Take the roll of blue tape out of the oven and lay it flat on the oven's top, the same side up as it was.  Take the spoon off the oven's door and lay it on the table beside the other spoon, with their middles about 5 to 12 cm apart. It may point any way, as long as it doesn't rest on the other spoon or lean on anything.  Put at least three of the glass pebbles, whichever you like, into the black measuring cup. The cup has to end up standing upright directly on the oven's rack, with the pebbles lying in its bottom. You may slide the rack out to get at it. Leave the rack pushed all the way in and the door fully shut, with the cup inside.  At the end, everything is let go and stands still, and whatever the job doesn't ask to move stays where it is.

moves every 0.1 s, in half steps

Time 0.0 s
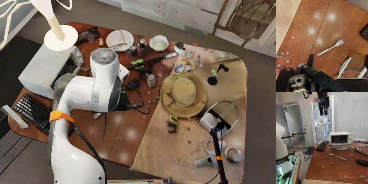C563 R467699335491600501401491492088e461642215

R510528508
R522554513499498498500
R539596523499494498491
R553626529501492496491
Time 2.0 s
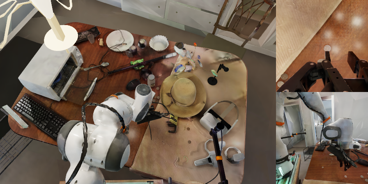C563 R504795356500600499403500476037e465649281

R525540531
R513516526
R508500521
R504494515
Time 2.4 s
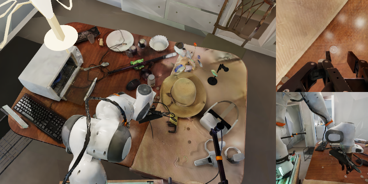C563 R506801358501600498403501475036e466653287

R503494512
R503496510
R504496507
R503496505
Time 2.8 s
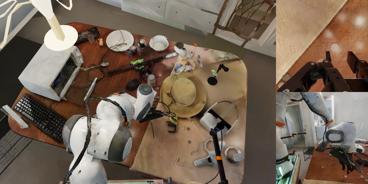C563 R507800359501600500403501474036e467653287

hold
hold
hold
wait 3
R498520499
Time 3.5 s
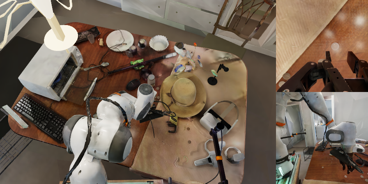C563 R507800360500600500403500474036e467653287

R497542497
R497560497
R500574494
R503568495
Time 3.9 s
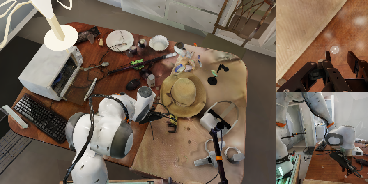C563 R506807359500600500403500474036e468656291

R504556499
R505538503
R504524507
R504516507
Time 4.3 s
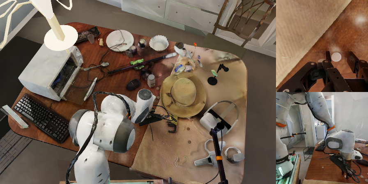C563 R506812358500600500403500474036e469659294

R503512505
R503508503
R503508503
R503506503
R503506503
R503506503
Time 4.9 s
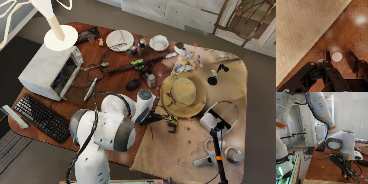C563 R506813359500600500403500474036e469659295

R502506501
R502504501500500500464
R500502500500500500464
R500500500500500500467
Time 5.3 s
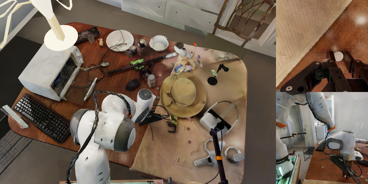C563 R506813359500600500403500474020e469660295

R499496496498500501477
R499498496498500501484
R499496496498500501484
R499498496498500501484
R499498496
R499498496
R499498496
R499498496
R499498496
R499498496
R499498496
R499498496
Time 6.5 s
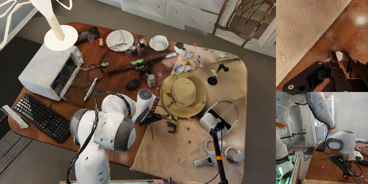C563 R506813359500600500403500474017e469660295

R501498496
R501498496
R501498498
R501496498
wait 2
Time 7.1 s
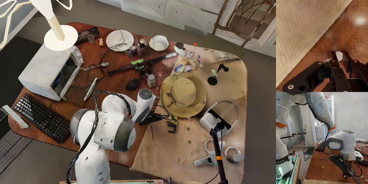C563 R506813359500600499403500474017e469660295

hold
hold
hold
hold
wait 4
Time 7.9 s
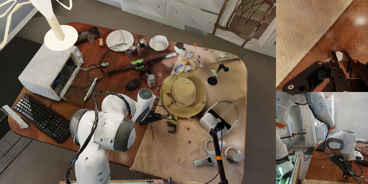C563 R506813359500600499404500474017e469660295

hold
hold
hold
R499468498
R499434498
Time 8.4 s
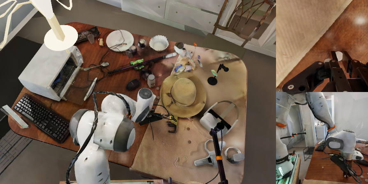C563 R506812359500600499403500474017e468659294

R495396528504504499490
R490370558506506500490
R484384605510510499490
R484408643512514499490
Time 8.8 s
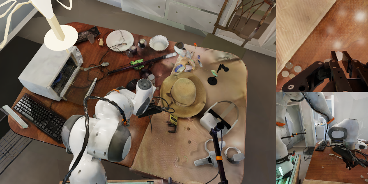C563 R505794368501600503402501478017e466653287

R488436668514518496490
R492458682512518497490
R498474689511518495490
R502484696511518495490
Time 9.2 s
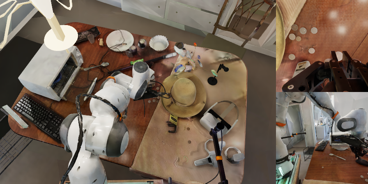C563 R502782392502599510401504488017e464656291

R508500703511518495490
R513512707510518497490
R524534711510516497490
R532552711510514497490
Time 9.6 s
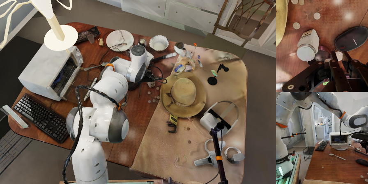C563 R503778418506599516400507497017e463668303

R544580675506510500490
R551602640504506501490
R544600598
R533588572503500505490
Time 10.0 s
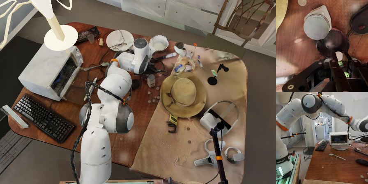C563 R510787434510598516401510501017e467686315

R516560552504500507490
R502538539504500509490
R495524530504500509490
R492520523504500509490
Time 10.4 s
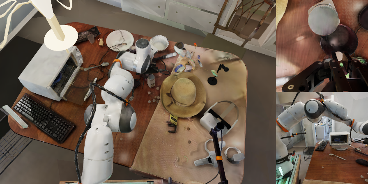C563 R512790438511598516401511501017e469694317

R491522519503500510490
R491526515503500510490
R495526514502498508490
R499520511
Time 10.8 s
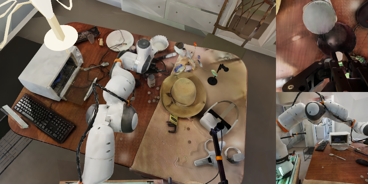C563 R511792439507598517400507502017e470696318

R500510506
R499500504
R498494501
R498492499
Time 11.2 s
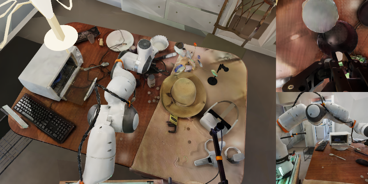C563 R512793440506598518400506501017e471698318

R499496496
R498498494
R498498494
R498498494
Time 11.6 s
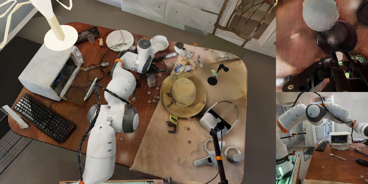C563 R511793440506598518400506500017e471698318

R498498494
R498498494
R498498494
R498498494
R498498494
R498498494
R499498496
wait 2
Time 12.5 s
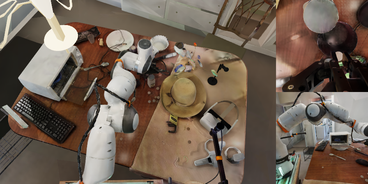C563 R512793440506598517400506500017e471697318

hold
hold
hold
hold
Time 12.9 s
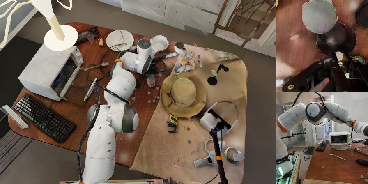C563 R511793439506598517400506500017e471697318

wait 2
R503512503
R503526503
R502546506
R503564510
R504572514
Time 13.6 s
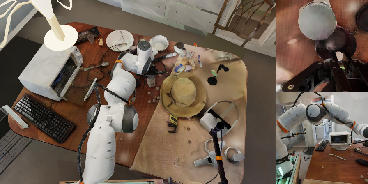C563 R511798438506599516400506500017e471699318

R505576517
R506562521
R507546525506502498490
R509528525506502498490
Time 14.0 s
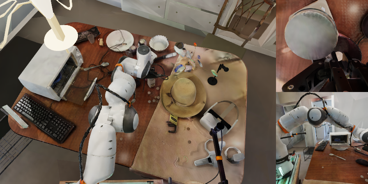C563 R510806438506599515400506499017e471703319

R509514525506502498490
R508508523506502500490
R508508523506502500490
R508508521
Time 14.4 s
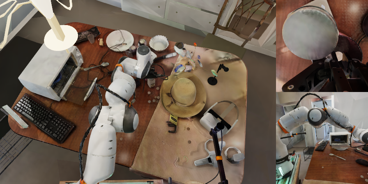C563 R510806438506599516400506500017e471704320

R509510520
R507508519
R506504517
R501500512
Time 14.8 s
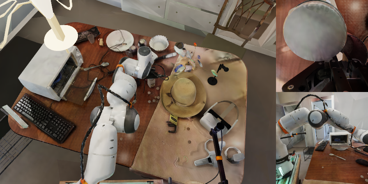C563 R511808440506598517400506500017e472706320

R500496508
R497496505
hold
hold
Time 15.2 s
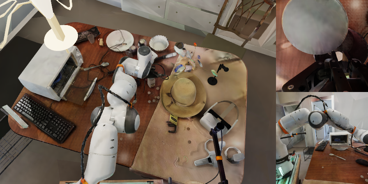C563 R511807441506598519400506500017e472708320

R498500494
R500500494
R500500494
R500500494
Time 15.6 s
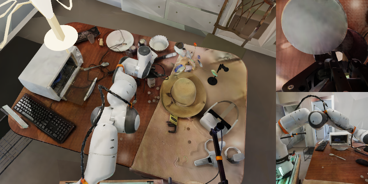C563 R511807441506598519400506500017e472708320

R500500494
R500500494
R500500494
R500500494
R499500496
R499498496
R499498498
R499496498
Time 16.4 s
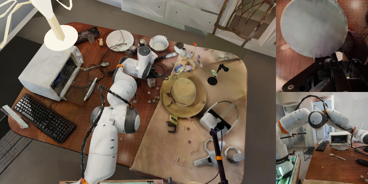C563 R511808441506598518400506501017e472708320

R499496498498500499514
R499496498498500499507
R499496498498500499507
R500496500
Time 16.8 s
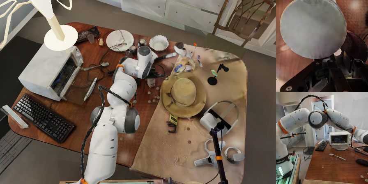C563 R511808441506598518400506501023e472708320

R500496500
hold
hold
hold
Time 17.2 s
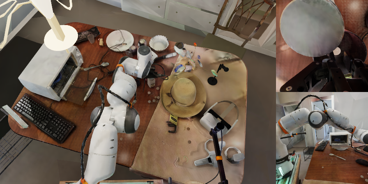C563 R511807440506598517400506501023e472707320

hold
hold
hold
R500480500
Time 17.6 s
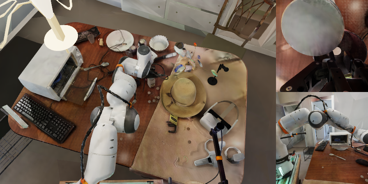C563 R511807440507598517400507500023e472707320

R500458500
R495424495
R489396488
R472378464499496502500
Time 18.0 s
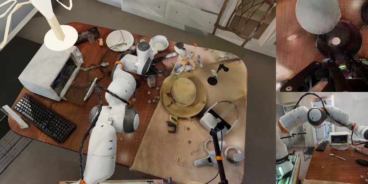C563 R511797442508598518400508500023e471701319

R458372441499494502500
R459406416494472502500
R463440398490450501500
R474476385487432499500
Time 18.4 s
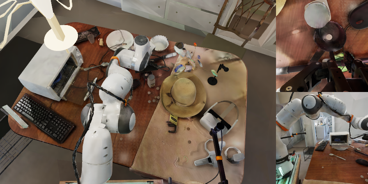C563 R508782436507598517401509492023e468686315

R477496380487424499500
R480506385490420501506
R484508391492418502506
R489514395494418502506
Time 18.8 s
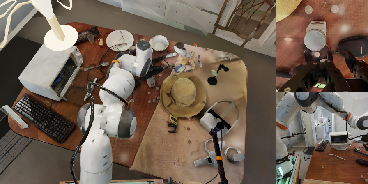C563 R507783419503600509412507452030e470674307

R495520396496418501500
R504534398496418501500
R512546398496418501500
R519558400496418501500
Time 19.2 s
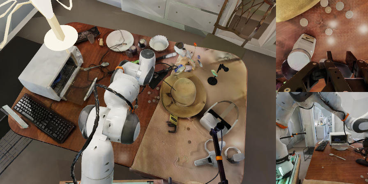C563 R510787406501600504433503426031e473669303

R525564405496418501500
R523560413498424501505
R520554425500428500505
R511538446502444501500
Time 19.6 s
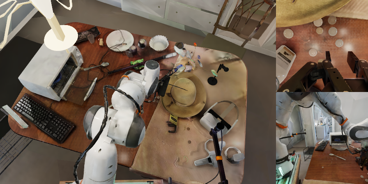C563 R516799390501600498467498406036e477668301

R502524462504456501500
R495508483507470502500
R491498496507480502500
R490492503507486502500
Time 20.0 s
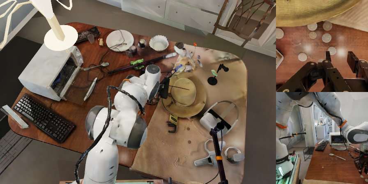C563 R517802386501600496479497402036e479667300

R491490504507490502500
R491492504507492502500
R491492504507492502500
R493494504507494502500
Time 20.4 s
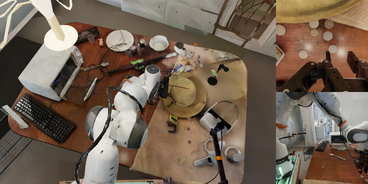C563 R516802386501600498481498402036e479667299

R496496501504496501500
hold
hold
hold
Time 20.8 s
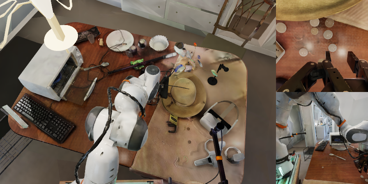C563 R516801386500600500483500401036e480666298

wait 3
R499522504
R500542506
R498560509
R501572510
